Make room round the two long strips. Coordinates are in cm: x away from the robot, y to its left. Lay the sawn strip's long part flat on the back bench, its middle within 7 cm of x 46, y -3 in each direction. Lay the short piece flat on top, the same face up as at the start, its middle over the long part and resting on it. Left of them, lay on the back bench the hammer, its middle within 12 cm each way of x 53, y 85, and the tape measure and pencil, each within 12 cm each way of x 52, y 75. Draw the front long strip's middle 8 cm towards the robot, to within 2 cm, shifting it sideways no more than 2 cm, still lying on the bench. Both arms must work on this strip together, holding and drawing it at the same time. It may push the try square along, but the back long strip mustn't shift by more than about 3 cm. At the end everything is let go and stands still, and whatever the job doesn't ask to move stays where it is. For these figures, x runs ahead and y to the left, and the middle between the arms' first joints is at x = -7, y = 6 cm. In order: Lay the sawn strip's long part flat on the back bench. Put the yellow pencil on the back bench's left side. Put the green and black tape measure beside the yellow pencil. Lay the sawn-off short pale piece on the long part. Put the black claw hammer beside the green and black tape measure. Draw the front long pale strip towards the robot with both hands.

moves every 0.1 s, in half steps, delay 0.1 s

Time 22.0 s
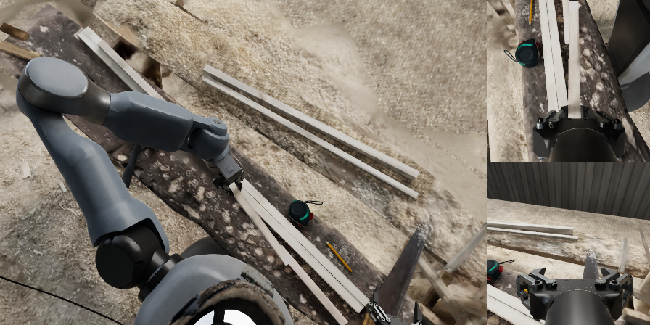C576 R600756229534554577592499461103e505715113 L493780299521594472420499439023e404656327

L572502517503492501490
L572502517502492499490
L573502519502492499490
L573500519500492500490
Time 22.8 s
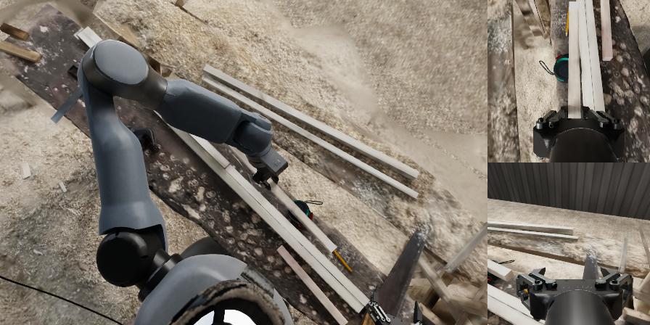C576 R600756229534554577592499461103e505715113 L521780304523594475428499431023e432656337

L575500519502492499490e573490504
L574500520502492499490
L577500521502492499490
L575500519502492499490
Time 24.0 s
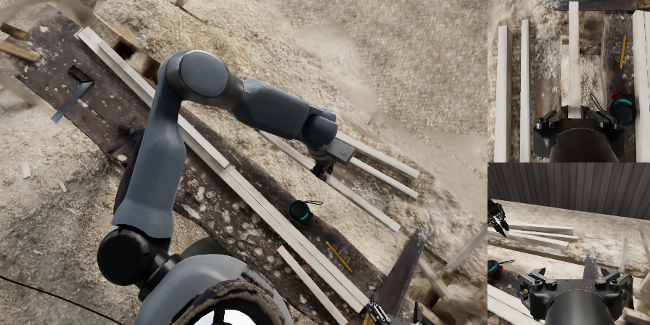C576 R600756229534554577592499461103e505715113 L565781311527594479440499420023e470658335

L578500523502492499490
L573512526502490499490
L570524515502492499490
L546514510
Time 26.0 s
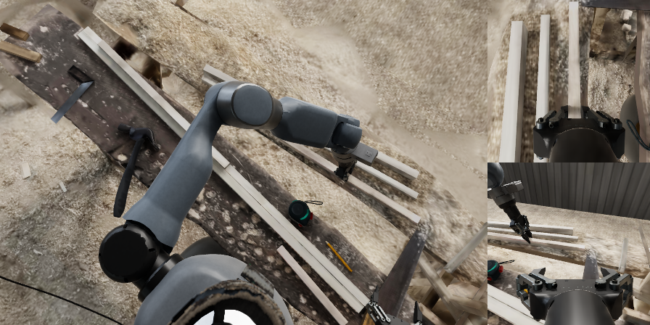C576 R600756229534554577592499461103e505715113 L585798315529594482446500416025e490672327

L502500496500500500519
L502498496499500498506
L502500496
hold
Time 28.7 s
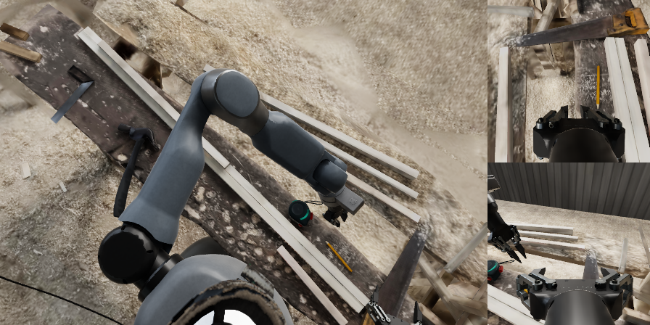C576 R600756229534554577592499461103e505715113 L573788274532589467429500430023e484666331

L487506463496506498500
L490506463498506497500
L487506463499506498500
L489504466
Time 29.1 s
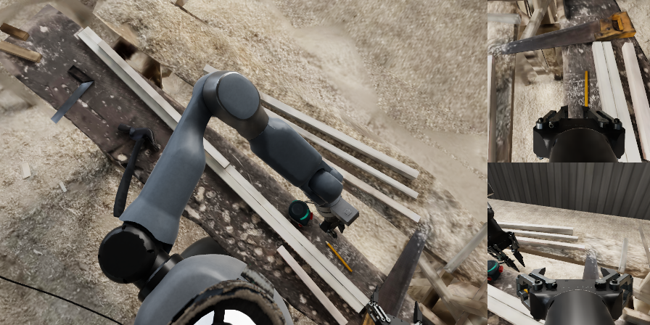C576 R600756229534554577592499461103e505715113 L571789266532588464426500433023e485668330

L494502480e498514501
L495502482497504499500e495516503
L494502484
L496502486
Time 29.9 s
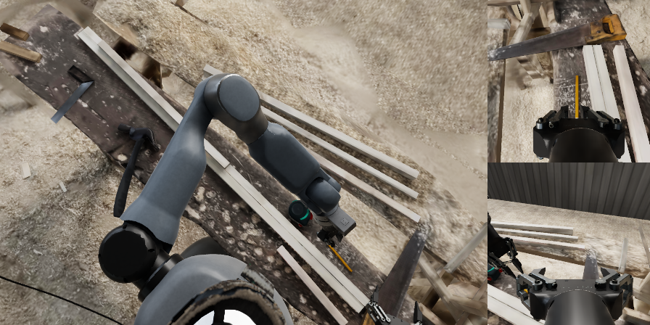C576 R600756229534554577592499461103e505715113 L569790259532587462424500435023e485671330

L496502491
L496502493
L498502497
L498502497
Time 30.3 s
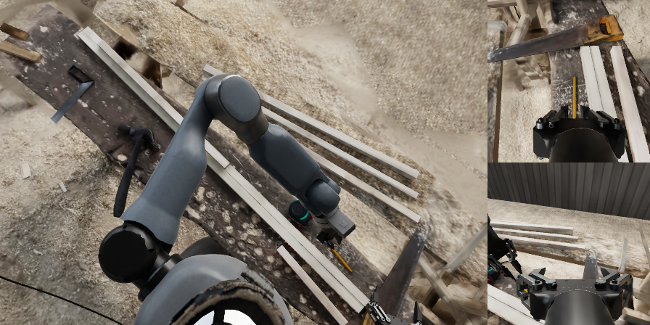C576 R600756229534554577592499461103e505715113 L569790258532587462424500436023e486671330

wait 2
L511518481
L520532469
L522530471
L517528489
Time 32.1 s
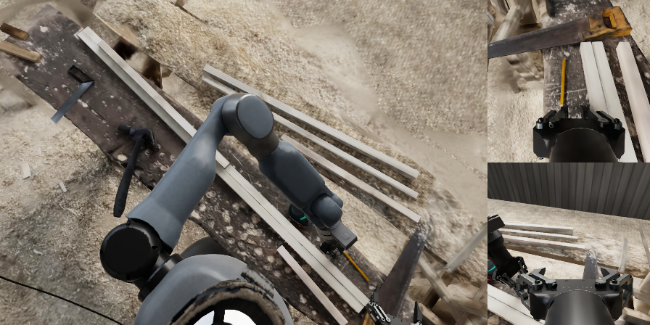C576 R600756229534554577592499461103e505715113 L573803251532587461423499436019e493683325

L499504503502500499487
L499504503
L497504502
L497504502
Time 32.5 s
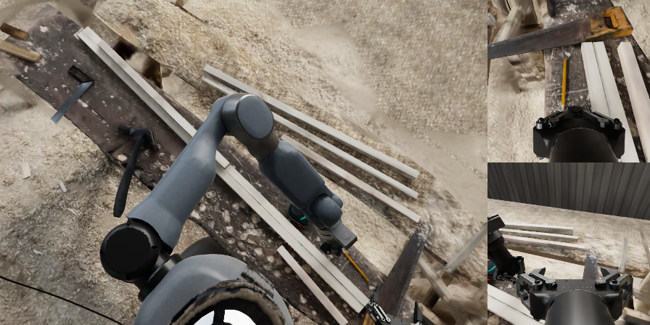C576 R600756229534554577592499461103e505715113 L574803251532586461423500436000e493683325

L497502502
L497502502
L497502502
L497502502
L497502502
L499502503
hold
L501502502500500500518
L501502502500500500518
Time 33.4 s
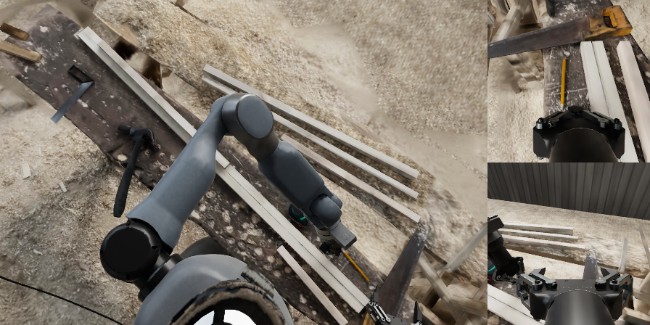C576 R600756229534554577592499461103e505715113 L573803251532586461423500436001e492683325

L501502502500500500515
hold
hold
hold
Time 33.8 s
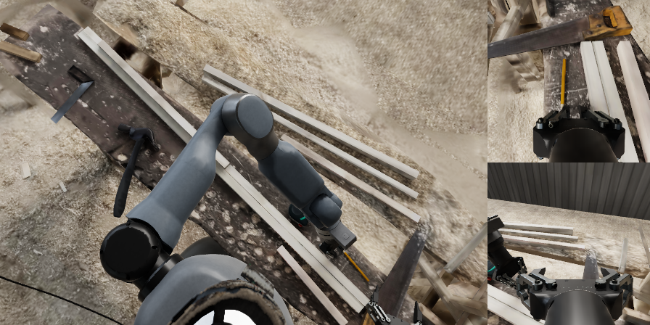C576 R600756229534554577592499461103e505715113 L574803251532586461423500436018e493683325

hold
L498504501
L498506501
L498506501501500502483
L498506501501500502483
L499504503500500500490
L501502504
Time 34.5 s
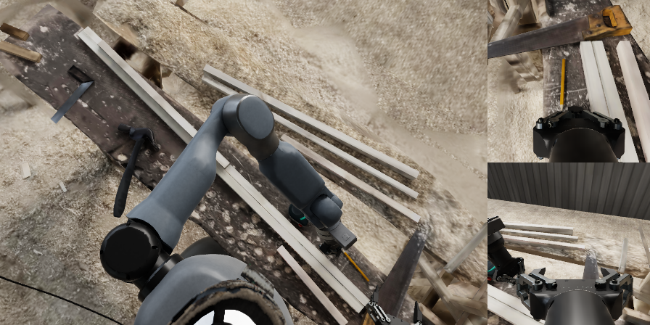C576 R600756229534554577592499461103e505715113 L574804251532586461423500436000e493683325

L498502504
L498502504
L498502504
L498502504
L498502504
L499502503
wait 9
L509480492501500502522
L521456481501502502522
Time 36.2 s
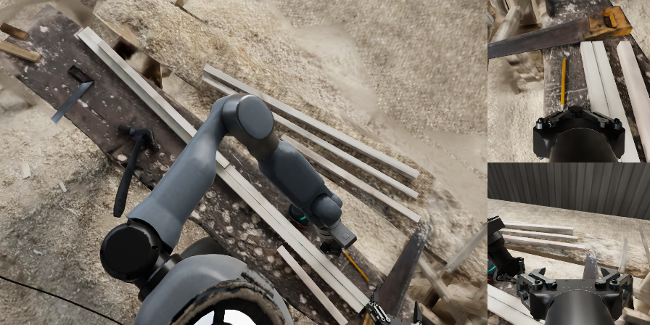C576 R600756229534554577592499461103e505715113 L574804251532587461423499436002e493683325

L544454468499502498518
L555466463498502497505
L544484475
L538494482
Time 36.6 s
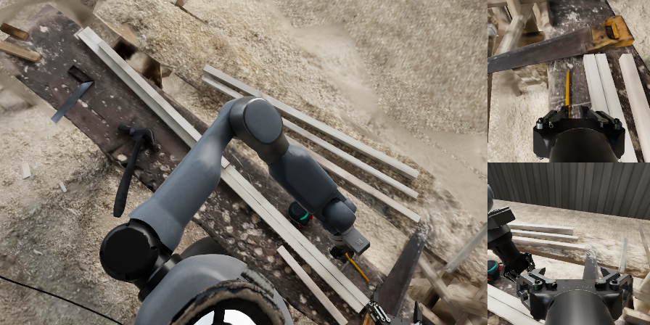C576 R600756229534554577592499461103e505715113 L581798247531587462423500437022e498681322

L531504482
L527502482
L517504489
L511506491
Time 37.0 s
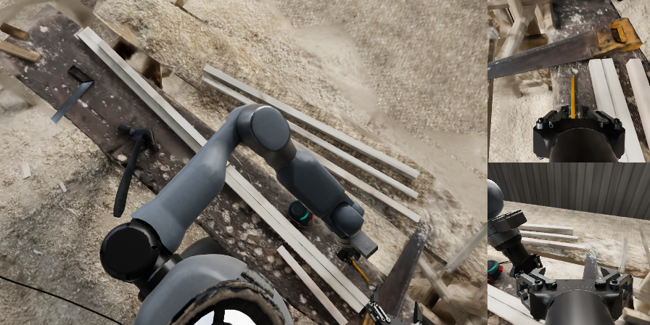C576 R600756229534554577592499461103e505715113 L586800246531587462423500436022e501683319

L505510489
L505508489
L505504489
L505504489
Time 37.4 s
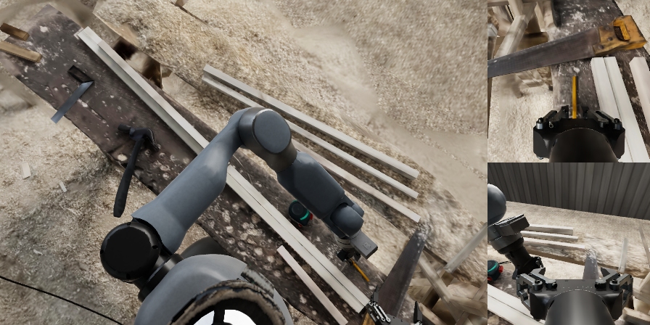C576 R600756229534554577592499461103e505715113 L586803245531587462423500436022e502685318

L503504491
L503506491
L500506493
L498506494500502500479
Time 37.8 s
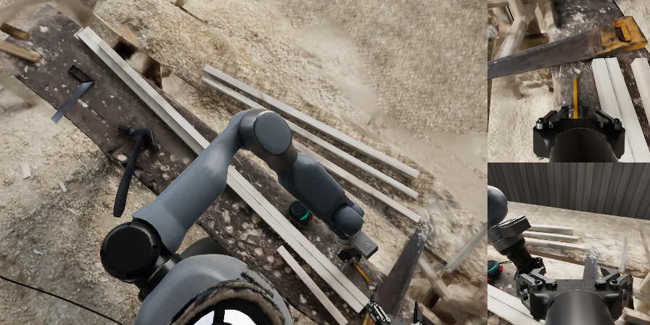C576 R600756229534554577592499461103e505715113 L587803245532587461423500436022e502685318

L497506495500502500479
L496502498500500500487
L497502499500500500495
L497502499500500500495
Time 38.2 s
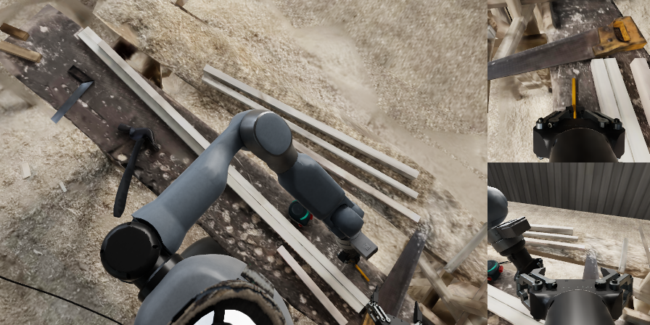C576 R600756229534554577592499461103e505715113 L587803244532586461422500437007e502685318

L497502499500500500495
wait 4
L497462499
L497422499
L506430491
L506468484
L498494487
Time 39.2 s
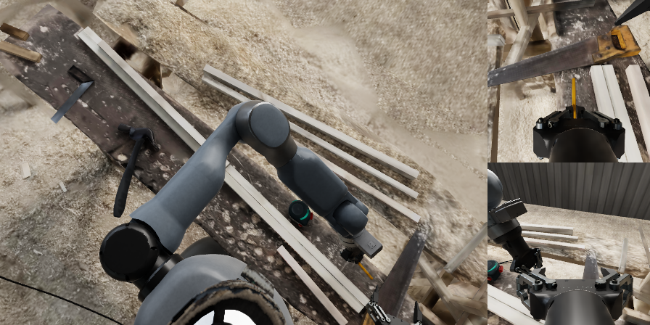C576 R600756229534554577592499461103e505715113 L587795246532587462423500437007e501680320

L499494488
L501494490
L501494490
L501494490
L501494490
L501494490
L501494490
L502494492
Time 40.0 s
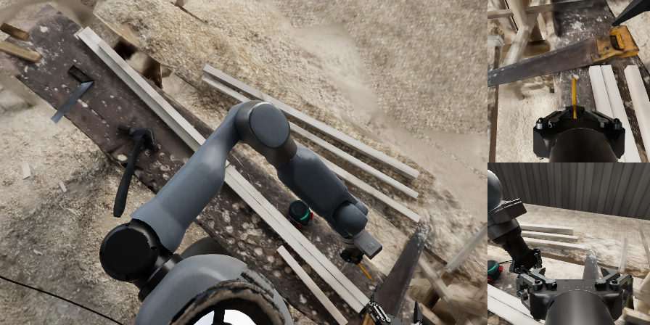C576 R600756229534554577592499461103e505715113 L586795245531587462423500437007e501680320

L502496496
hold
hold
L494456509500496500495
L486412519500494500495
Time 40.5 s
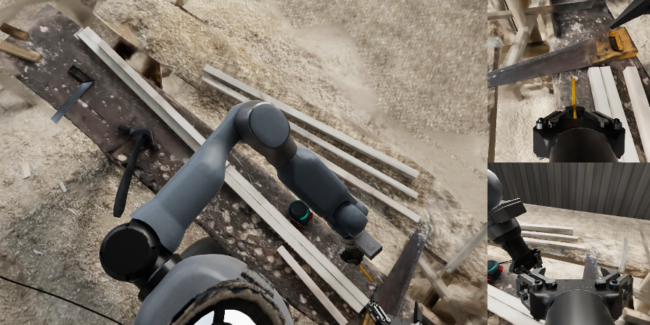C576 R600756229534554577592499461103e505715113 L586793245531587461423499436007e500679321

L480420538499490498495
L465454545500486500495
L454486553501484502495
L459490549500484500495
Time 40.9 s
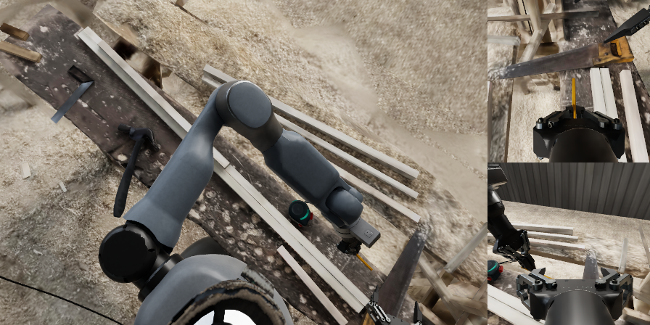C576 R600756229534554577592499461103e505715113 L581781253535587464429499429007e490671327

L456498553500484500495e449472525
L453500556500484500495e453464520
L452500558500484500495
L454502557500482500495
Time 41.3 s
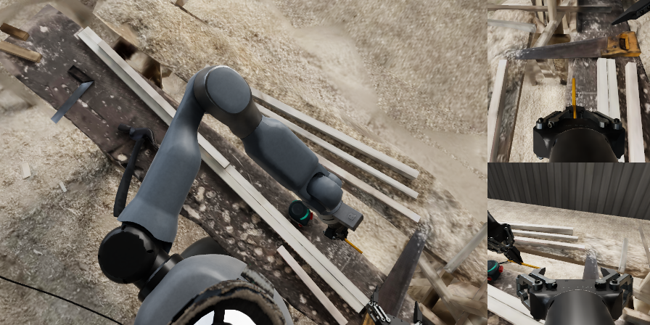C576 R600756229534554577592499461103e505715113 L572780265539586469438499421007e479666333

L455502554500482500495
L455500554501484502495e455466511
L456500556501484502495e457460507
L458498559502482499495
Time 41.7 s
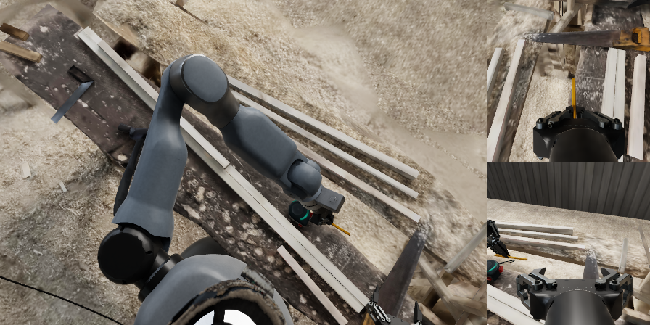C576 R600756229534554577592499461103e505715113 L564780277543587474449499414007e467663336

L454502560500482500495
L453500556500482500495
L457498558500482500495e447480504
L455500554498482501495e451478502
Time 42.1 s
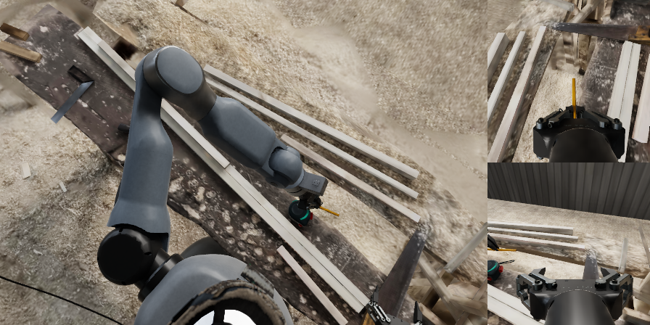C576 R600756229534554577592499461103e505715113 L555780289546586480461500408007e455660338

L456500561501482502495
L457500558501482502495
L457500558500482500495
L455500559500482500495
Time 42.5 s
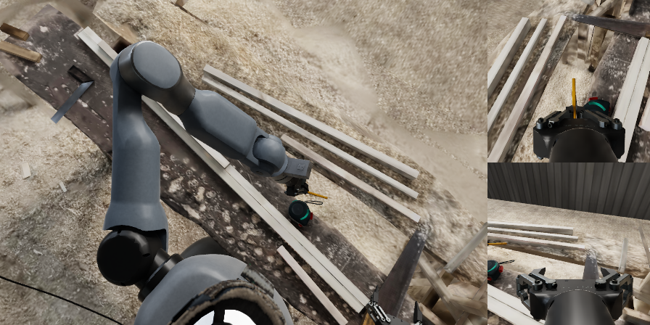C576 R600756229534554577592499461103e505715113 L546780301548587486473499404007e444658338

L455500559502482499495
L459500557502484499495
L457500558500484500495
L458500559500482500495
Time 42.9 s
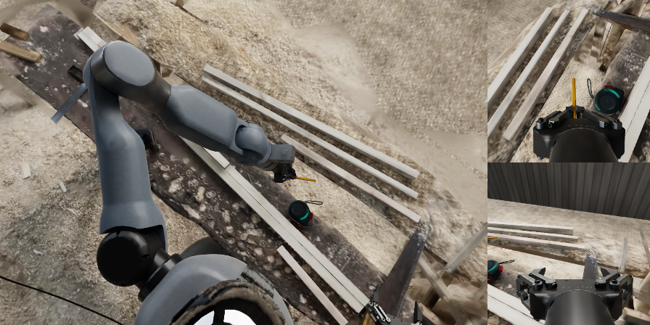C576 R600756229534554577592499461103e505715113 L536780314550586493487499401007e430658337

L457500562501480502495
L456500561501482502495
L457500562500482500495
L457502565500482500495
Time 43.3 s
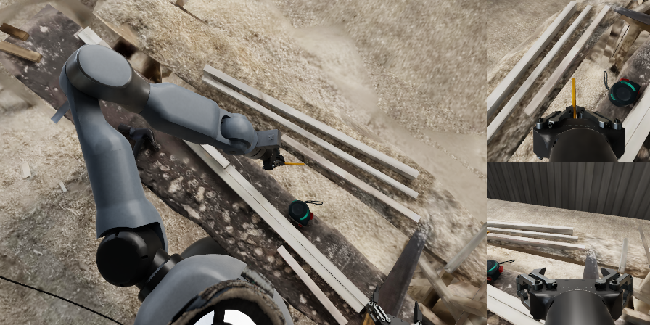C576 R600756229534554577592499461103e505715113 L529780324550587498498499400007e420658335

L457500565503482501495
L457500565503480501495
L456500563500480500495
L454500564500482500495
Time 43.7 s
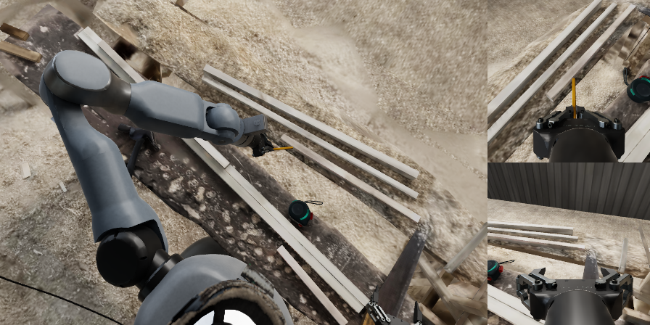C576 R600756229534554577592499461103e505715113 L520780336550587505512499401007e411659331

L455500566501482502495e467496483
L455502566501480502495e473496485
L457500565502480499495
L454500564502482499495
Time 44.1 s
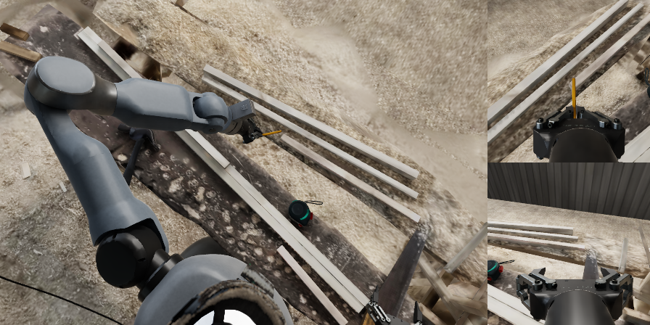C576 R600756229534554577592499461103e505715113 L511780349549587511524499403007e404659328

L454500564500482500495
L455500566501480502495
L454500564501480502495
L454500564501482502495
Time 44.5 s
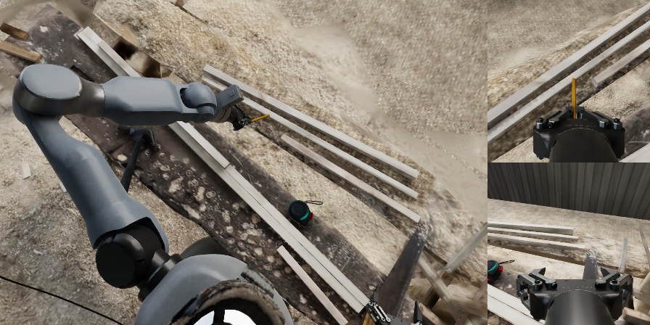C576 R600756229534554577592499461103e505715113 L503780361547587518537499407007e398661324

L452502566500482500495
L452500566500480500495
L451502567501480502495e493496493
L452500566503482501495e498492497
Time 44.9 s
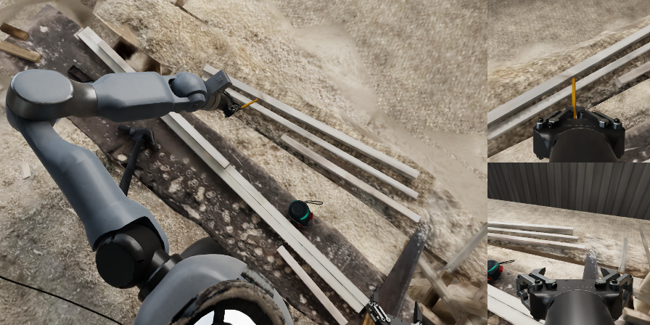C576 R600756229534554577592499461103e505715113 L494780373544587523549499413007e394662322

L452500566503482501495
L454498564500480500495
L452500566500480500495
L452500566501480502495
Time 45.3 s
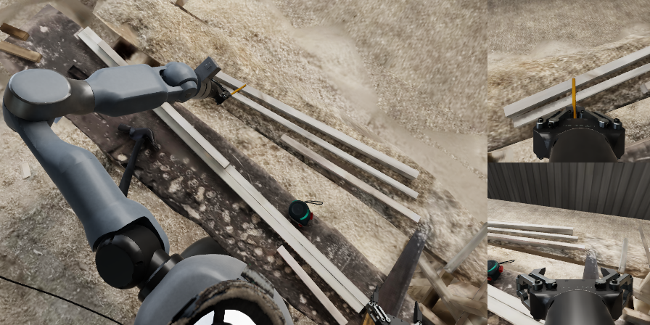C576 R600756229534554577592499461103e505715113 L485780385541587529559499420007e393661321

L452500566501480502495
L452498566501482502495
L452498566500482500495
L454498564502482499495
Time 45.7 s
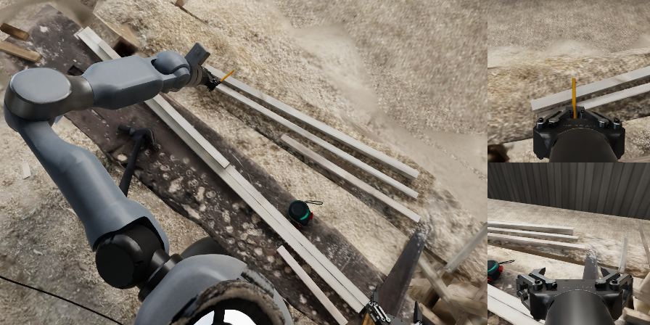C576 R600756229534554577592499461103e505715113 L476780397536587534570499428007e394661322

L452500566503482501495
L454498564501482502495e521490513
L454498564501482502495e524490515
L450498565501482502495
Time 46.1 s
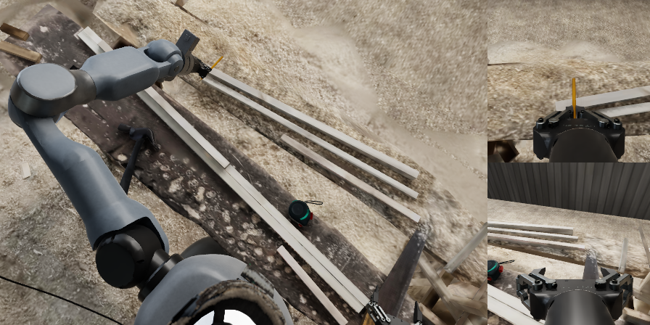C576 R600756229534554577592499461103e505715113 L468780409532587538578499438007e397661324

L449510563501480502495
L450518562501480502495
L461536550501486502495
L469548540501490502495
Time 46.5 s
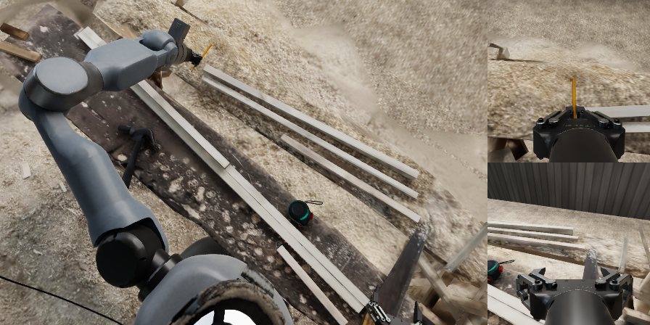C576 R600756229534554577592499461103e505715113 L459783421527587542586499448007e402661327

L478538522
L489530512
L497532507
L498534501
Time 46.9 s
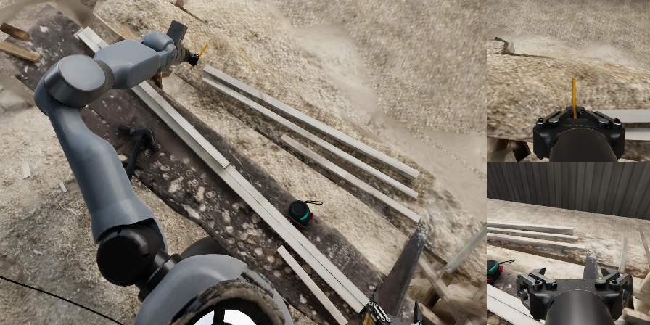C576 R600756229534554577592499461103e505715113 L456791424525587543587499451007e408665331

L495526503
L498518504
L499514506
L501512504
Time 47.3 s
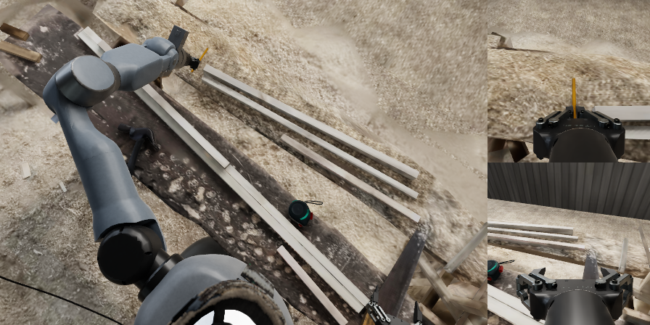C576 R600756229534554577592499461103e505715113 L456797424525587543587499451007e411667332

L501510504
L499508503
L499508503
L499508503
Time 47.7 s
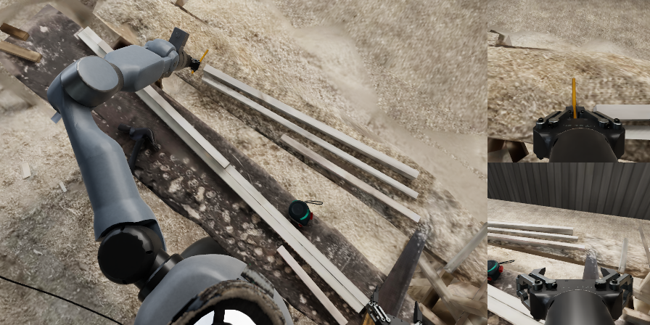C576 R600756229534554577592499461103e505715113 L456799424525587543587499451007e412668333

L501508504
L501504504502500499517
L501500504502500499517
L499498503500500500513
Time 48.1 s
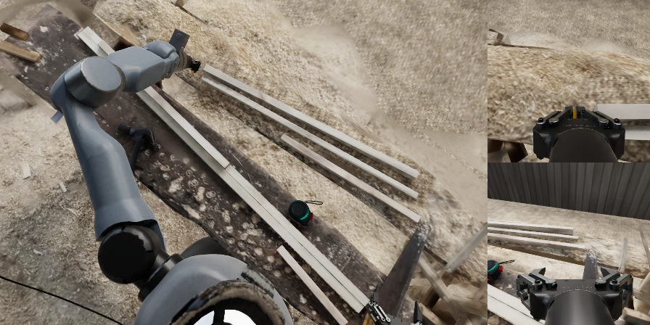C576 R600756229534554577592499461103e505715113 L456801424525587543587499451014e413669333

hold
hold
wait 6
L502454499
L502410496
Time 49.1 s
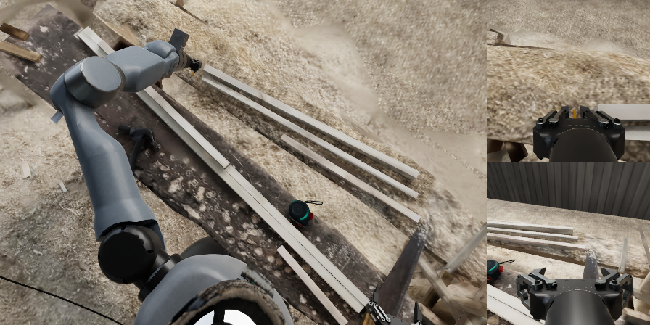C576 R600756229534554577592499461103e505715113 L456799425524587543587500451022e411668332

L521400474
L538414446
L550450428497502499540
L551478429497504499540
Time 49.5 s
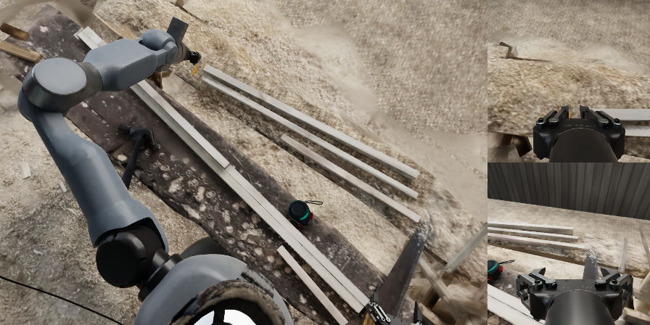C576 R600756229534554577592499461103e505715113 L459780420523587544588501452027e400661326

L545498424496504498540
L540504427497502499540
L543506428497502499540
L546504428497502499527
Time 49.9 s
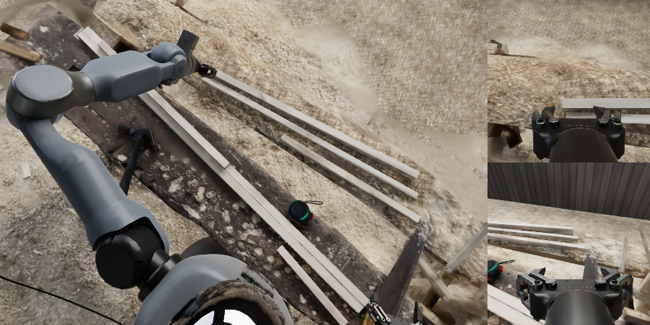C576 R600756229534554577592499461103e505715113 L467779407523587543587501451084e395661322

L541504429497502499512
L544502429
L543500431
L544500429
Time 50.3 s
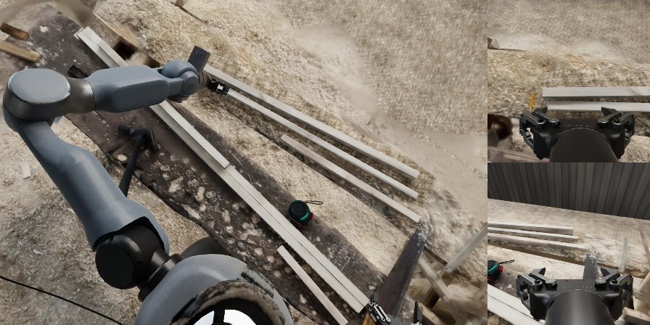C576 R600756229534554577592499461103e505715113 L474779394523587543587501451103e394661322

L544502429
L544502429497502499500
L541502429
L541502429496504501500
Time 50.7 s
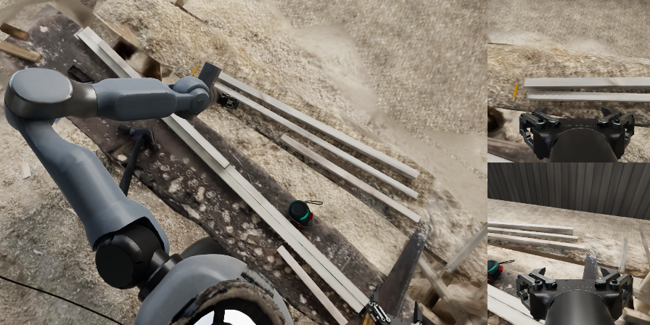C576 R600756229534554577592499461103e505715113 L482779382523587542587500451103e395660322

L540504427
L541502432
L540502430
L539502428
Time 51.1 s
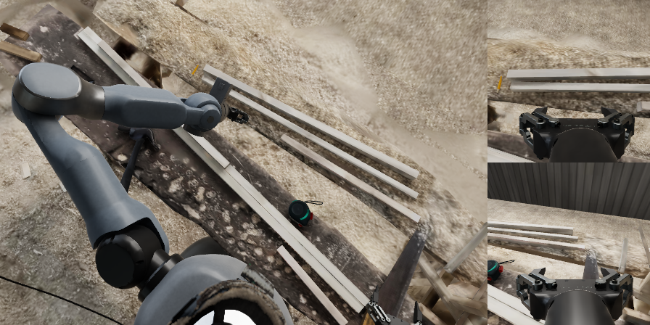C576 R600756229534554577592499461103e505715113 L490779369524588541587500450103e399659325

L540504427
L539504428
L539502428496504501500
L537502429
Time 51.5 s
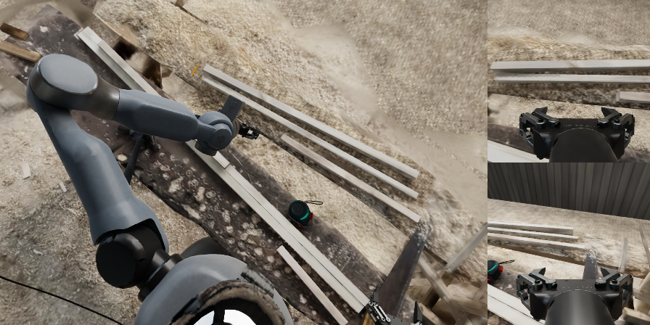C576 R600756229534554577592499461103e505715113 L498779356524588541586500450103e407658329

L538502431
L536504428
L536504428
L535504431497502502500
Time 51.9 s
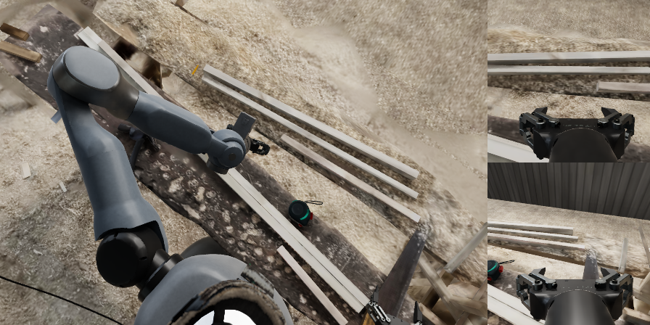C576 R600756229534554577592499461103e505715113 L506779344524588540586500449103e418657334

L535502431
L536502432
L535504431
L535502431497502502500
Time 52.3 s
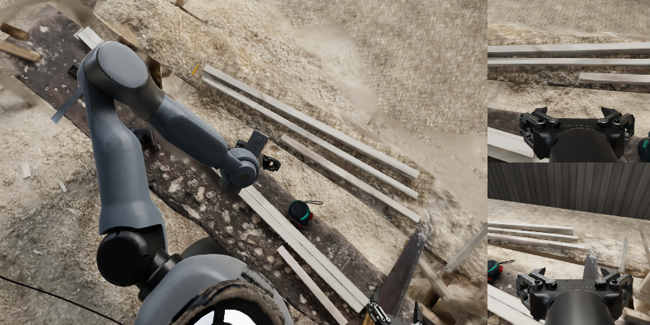C576 R600756229534554577592499461103e505715113 L513779331523589539586500449103e432658337

L535502431e564522510
L536502432e564526505
L533504430
L534502432497504499500
